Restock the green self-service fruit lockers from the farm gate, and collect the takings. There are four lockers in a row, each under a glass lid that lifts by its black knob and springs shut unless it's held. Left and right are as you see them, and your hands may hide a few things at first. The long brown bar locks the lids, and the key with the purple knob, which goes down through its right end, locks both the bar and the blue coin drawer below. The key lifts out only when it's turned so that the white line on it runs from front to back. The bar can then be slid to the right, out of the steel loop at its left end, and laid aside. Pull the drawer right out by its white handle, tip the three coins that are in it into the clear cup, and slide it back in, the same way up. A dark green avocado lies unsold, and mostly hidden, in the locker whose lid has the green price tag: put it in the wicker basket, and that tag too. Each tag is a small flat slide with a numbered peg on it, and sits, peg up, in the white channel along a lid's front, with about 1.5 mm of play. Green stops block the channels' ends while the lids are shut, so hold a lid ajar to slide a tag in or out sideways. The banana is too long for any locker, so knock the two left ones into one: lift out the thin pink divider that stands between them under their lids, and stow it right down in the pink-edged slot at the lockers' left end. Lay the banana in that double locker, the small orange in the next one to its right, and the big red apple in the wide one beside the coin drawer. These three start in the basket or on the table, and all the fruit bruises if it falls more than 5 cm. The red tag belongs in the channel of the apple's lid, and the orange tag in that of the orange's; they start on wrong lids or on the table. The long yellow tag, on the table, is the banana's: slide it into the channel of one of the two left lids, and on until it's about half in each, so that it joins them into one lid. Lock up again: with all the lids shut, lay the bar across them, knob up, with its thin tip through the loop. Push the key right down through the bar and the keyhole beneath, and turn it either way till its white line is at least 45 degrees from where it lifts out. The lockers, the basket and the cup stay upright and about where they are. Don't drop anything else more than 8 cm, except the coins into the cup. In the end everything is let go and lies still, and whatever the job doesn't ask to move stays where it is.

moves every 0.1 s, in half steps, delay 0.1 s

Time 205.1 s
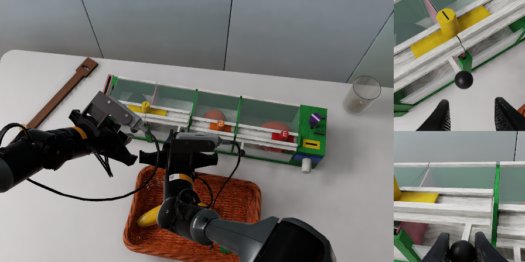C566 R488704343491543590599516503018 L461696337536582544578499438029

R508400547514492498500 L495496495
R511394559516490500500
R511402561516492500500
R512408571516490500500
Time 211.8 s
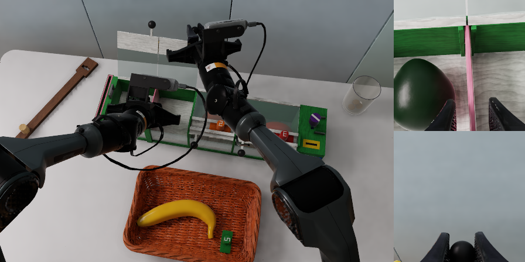C566 R496682398470522593595514527018 L473715363511581558598500482020

L500500500500500500479
L500502500500500500492
hold
hold
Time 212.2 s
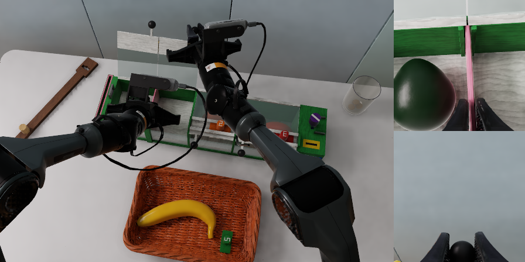C566 R496682398470522593595514527018 L472715363510581558598500482003

hold
L500496498
L500488498
L500466498
L500444500502502504497
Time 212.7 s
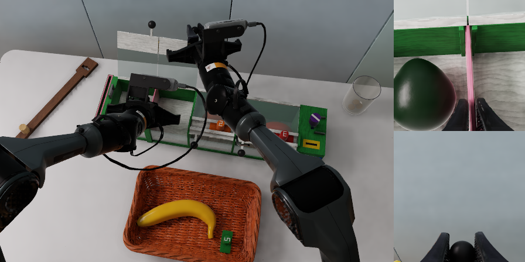C566 R496682398470522593595514527018 L472715363511581558598500482004

L500420500
L502402502
L502396500
L502400500
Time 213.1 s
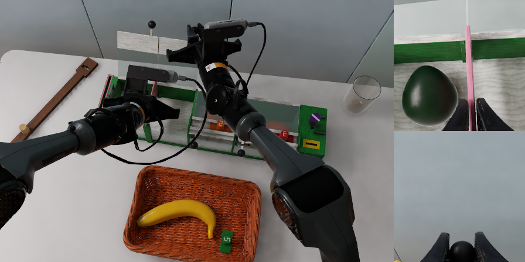C566 R496682398470522593595514527018 L472703362510581557598501482004

L482416502
L464432506
L439456511498502500497
L421474515
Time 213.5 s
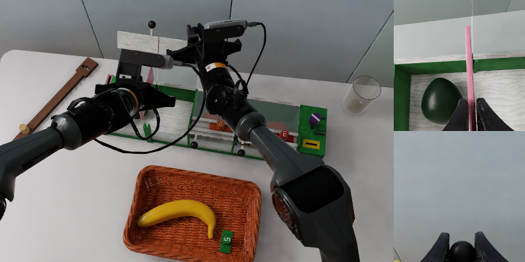C566 R496682398470522593595514527018 L470693363510581558598501482004

L415486516496502502497
L417496514494502501497
L427500511494504503497
L439502509
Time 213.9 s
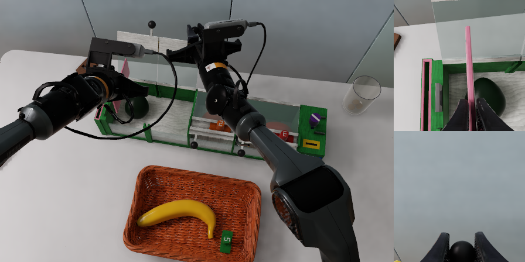C566 R496682398470522593595514527018 L454692367508583555599501483004

L450500506498504500497
L470498504
L478502503498504498497
L484506502
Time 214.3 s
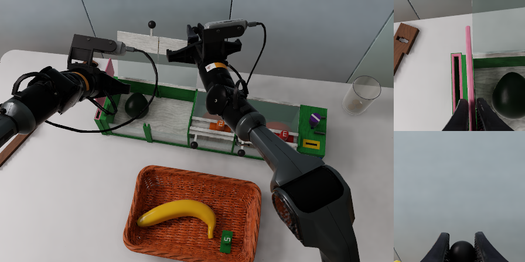C566 R496682398470522593595514527018 L446693368508585553598501483004

L486508502
L488508501500502500497
L490510501
L492512501
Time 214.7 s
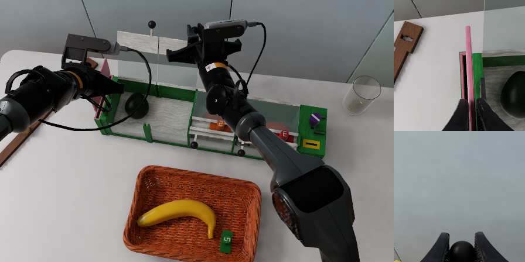C566 R496682398470522593595514527018 L444694369509585552598501482004

L496516500
L502518498
L504516498
L504510498
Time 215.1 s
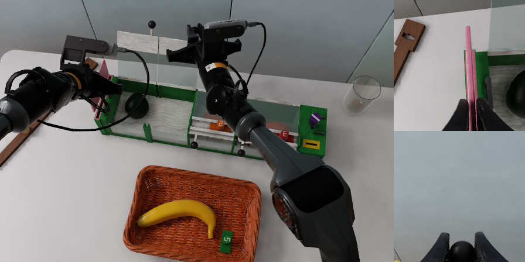C566 R496682398470522593595514527018 L443696369509585552598501482004

L504504498
hold
hold
hold
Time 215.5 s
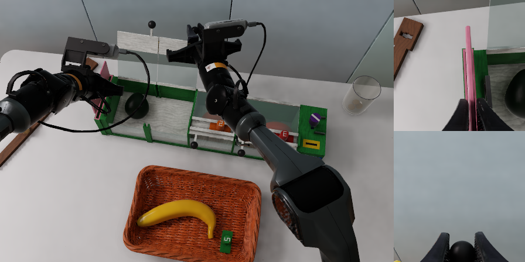C566 R496682398470522593595514527018 L443697369509585552598501482004

hold
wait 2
L500502500
L498504500498500500497
L498510500
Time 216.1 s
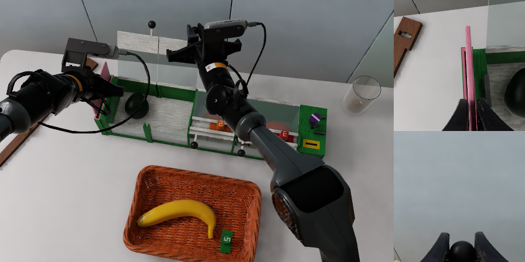C566 R496682398470522593595514527018 L443697369509585552598500482003

L498514502
L496514502
L496516500
L496518500502498500497
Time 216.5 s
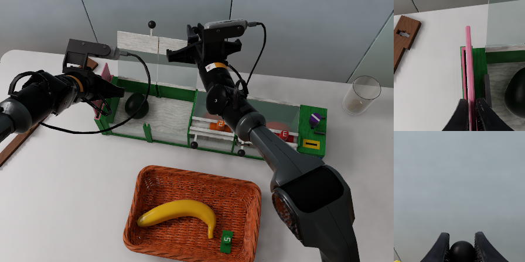C566 R496682398470522593595514527018 L443699369510585551598500481003

L496518500
L496518500504498502497
L498518498506500501497
L498518498
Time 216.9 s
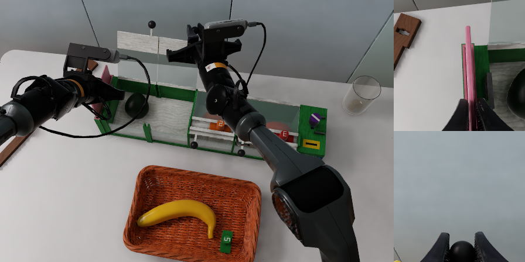C566 R496682398470522593595514527018 L443701369509584553598500482003

L498520496504500502497
L498520496504500502497
L498518496504500500497
L498520496
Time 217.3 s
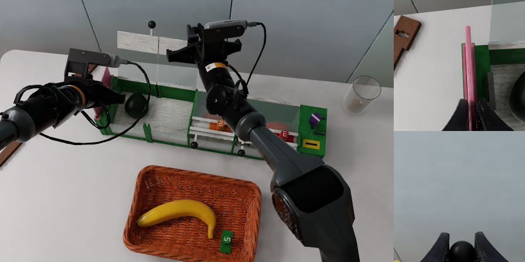C566 R496682398470522593595514527018 L443703369510582557598501483003

L498522496502502500497
L498520498
L498518498
L498518500502500498497
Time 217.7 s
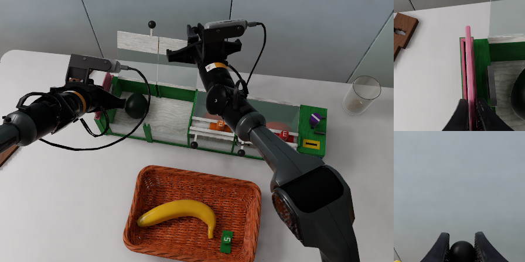C566 R496682398470522593595514527018 L443706368510581558598500482004

L498518500
L498520500
L498520500
L498518498
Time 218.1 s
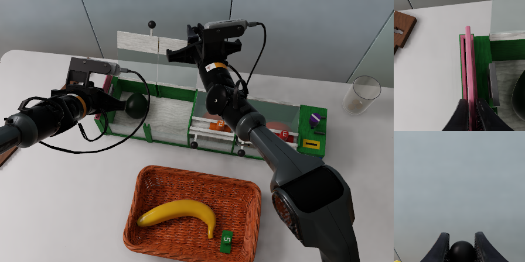C566 R496682398470522593595514527018 L443708368511580559598499482004

L498514498
L498512498
L498510498
L498508500
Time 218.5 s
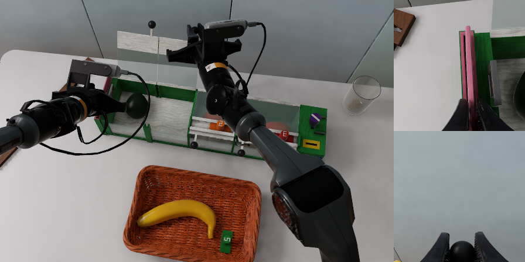C566 R496682398470522593595514527018 L443709368511580559598499482004

L498506500
L498506500
L498506498
L498504500
L498504500
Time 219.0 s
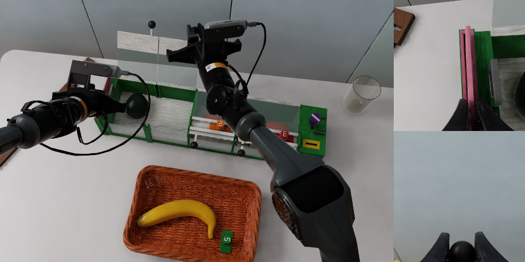C566 R496682398470522593595514527018 L443710368511580559598499482004

hold
hold
hold
hold
L498500500498500502514
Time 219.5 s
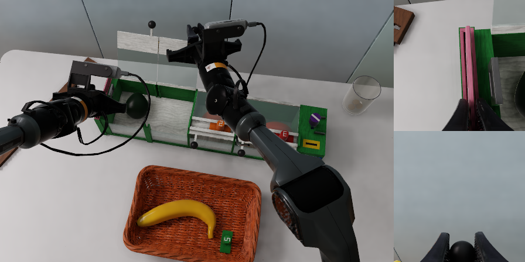C566 R496682398470522593595514527018 L443710368511580559598499482004

L498500500498500502508
L498498500500500502505
L498498502
L498498502
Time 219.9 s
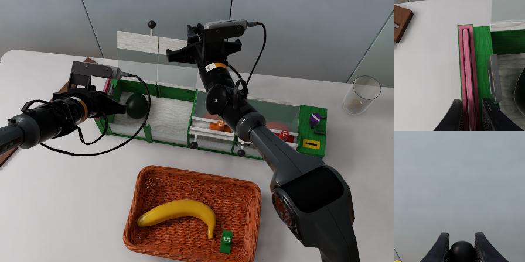C566 R496682398470522593595514527018 L443711368511581558598500481012

hold
L498490500
L498482500
L504464498500496500500
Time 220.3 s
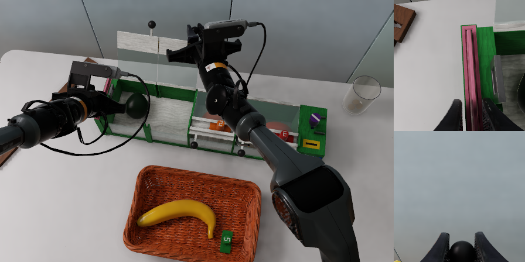C566 R496682398470522593595514527018 L443711367510581557598500482012

L508444499500492498500
L522436497495482495540
L534440496491474491540
L544450495486464488540
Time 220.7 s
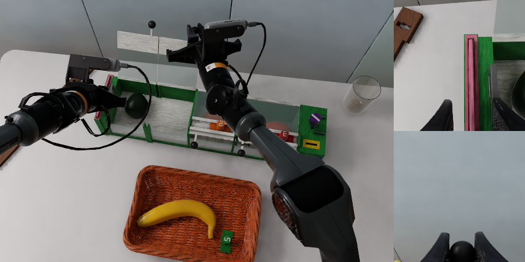C566 R496682398470522593595514527018 L444704367507582556599499489034

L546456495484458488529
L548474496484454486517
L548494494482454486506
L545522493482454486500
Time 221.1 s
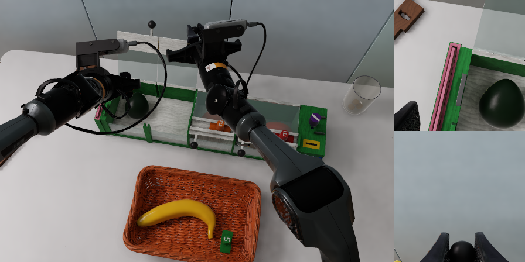C566 R496682398470522593595514527018 L452697368499587550599493515073

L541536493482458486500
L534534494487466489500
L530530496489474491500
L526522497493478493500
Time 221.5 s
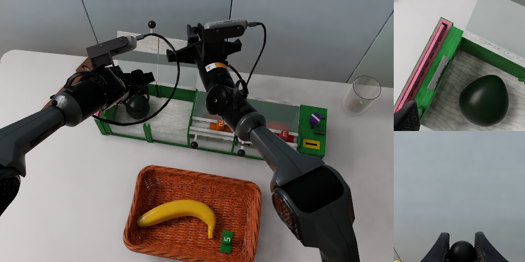C566 R496682398470522593595514527018 L457702367494590542594490533073

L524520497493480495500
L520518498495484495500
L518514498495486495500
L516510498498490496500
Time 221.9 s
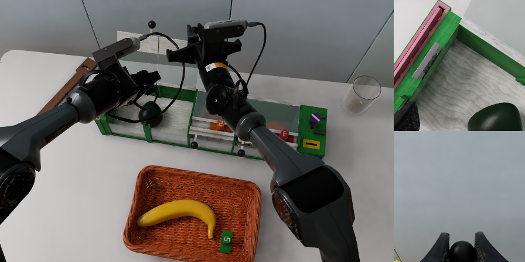C566 R496682398470522593595514527018 L460706367492592539589489543073

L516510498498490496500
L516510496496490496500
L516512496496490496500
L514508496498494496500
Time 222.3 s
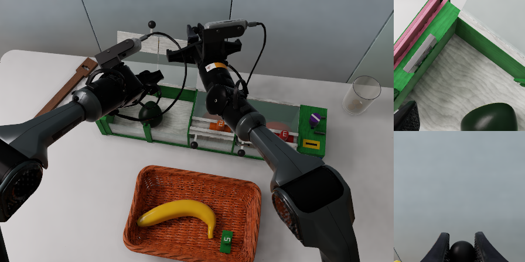C566 R496682398470522593595514527018 L461708367491593536587489549073

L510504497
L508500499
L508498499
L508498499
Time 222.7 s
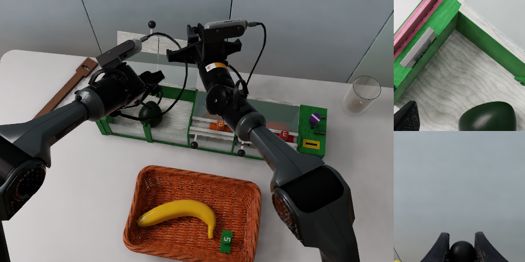C566 R496682398470522593595514527018 L462709367491593535586489551073

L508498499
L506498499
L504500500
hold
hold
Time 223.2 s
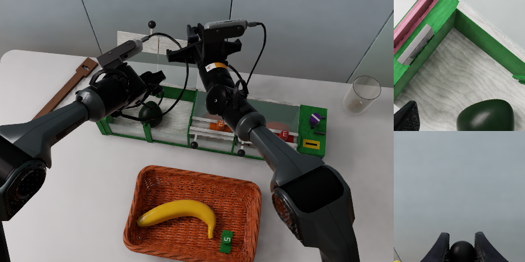C566 R496682398470522593595514527018 L462709366492593535585488551073

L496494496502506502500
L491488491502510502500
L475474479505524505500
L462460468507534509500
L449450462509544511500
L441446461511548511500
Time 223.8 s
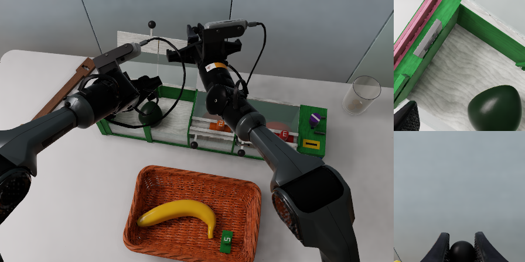C566 R496682398470522593595514527018 L459703361495592538592489538073

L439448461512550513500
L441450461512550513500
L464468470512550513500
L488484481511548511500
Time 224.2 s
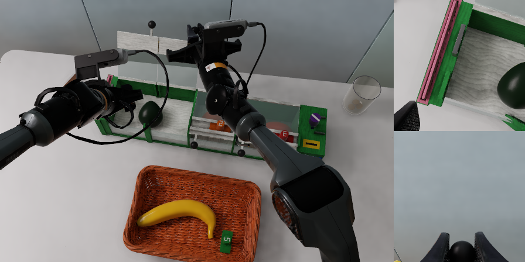C566 R496682398470522593595514527018 L451695355502590544599493510073

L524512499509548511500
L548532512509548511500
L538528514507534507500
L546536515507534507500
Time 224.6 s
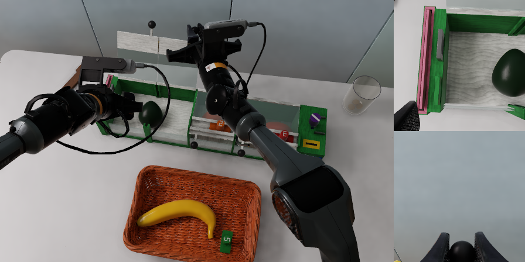C566 R496682398470522593595514527018 L456697356509588547599497487073

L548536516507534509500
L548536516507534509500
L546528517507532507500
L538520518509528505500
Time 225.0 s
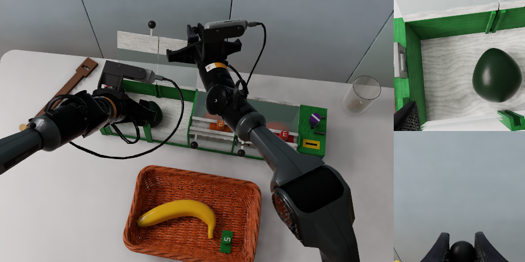C566 R496682398470522593595514527018 L463704357514587547596500471073

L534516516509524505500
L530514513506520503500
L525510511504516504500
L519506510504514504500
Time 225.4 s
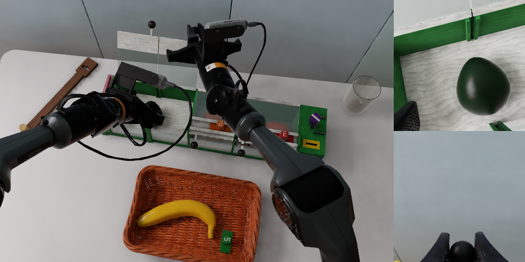C566 R496682398470522593595514527018 L467707359517587547592503462073

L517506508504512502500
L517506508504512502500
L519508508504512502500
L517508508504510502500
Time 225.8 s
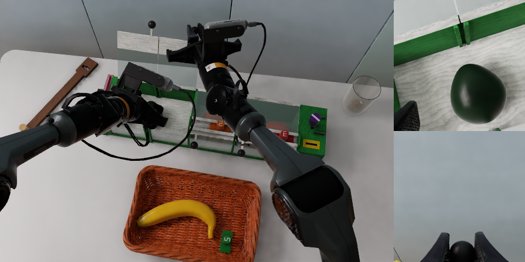C566 R496682398470522593595514527018 L469708360518586547590505457073

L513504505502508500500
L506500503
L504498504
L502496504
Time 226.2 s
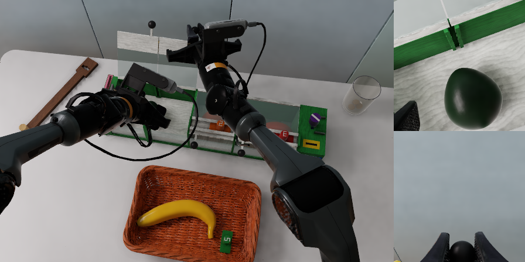C566 R496682398470522593595514527018 L471709360519586547589505454073

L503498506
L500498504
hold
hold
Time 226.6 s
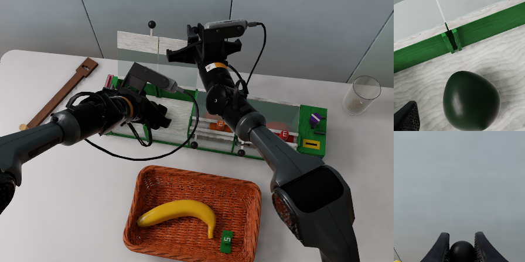C566 R496682398470522593595514527018 L471708361520586547588505453073

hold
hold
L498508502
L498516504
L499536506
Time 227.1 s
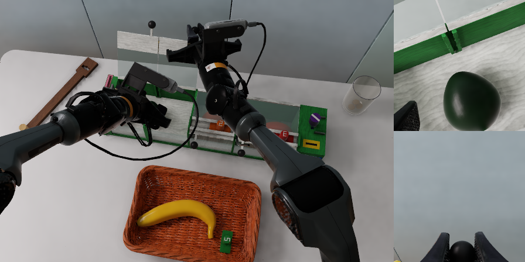C566 R496682398470522593595514527018 L471709361521586547588505453073

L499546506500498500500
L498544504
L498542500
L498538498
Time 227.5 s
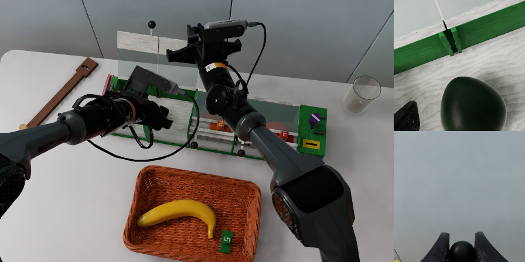C566 R496682398470522593595514527018 L472715363521585548589505454073

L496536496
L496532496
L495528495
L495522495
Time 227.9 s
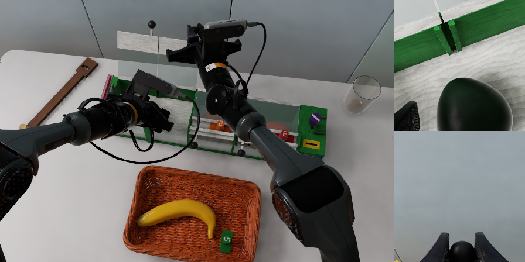C566 R496682398470522593595514527018 L472719364521585548589505454073

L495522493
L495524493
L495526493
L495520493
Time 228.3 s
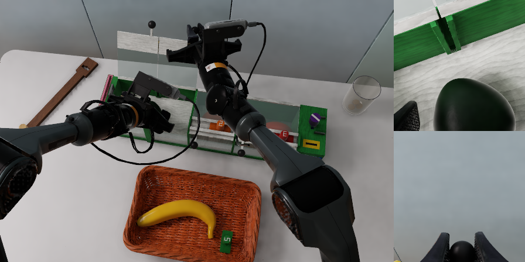C566 R496682398470522593595514527018 L472721364521585549589505454073

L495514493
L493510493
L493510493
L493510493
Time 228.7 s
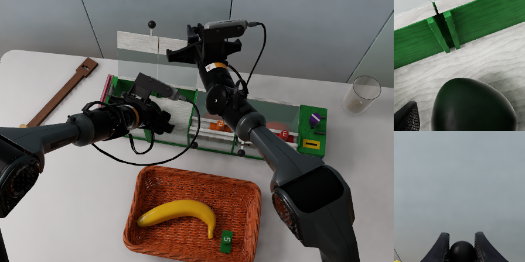C566 R496682398470522593595514527018 L472722364521585549589505454073

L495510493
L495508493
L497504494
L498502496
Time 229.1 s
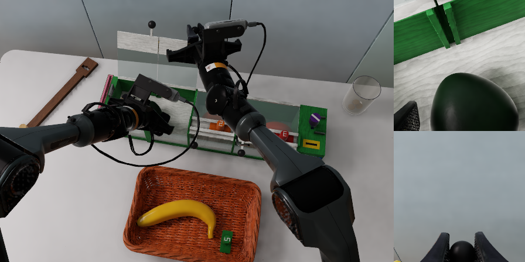C566 R496682398470522593595514527018 L472723363520585548589505454073

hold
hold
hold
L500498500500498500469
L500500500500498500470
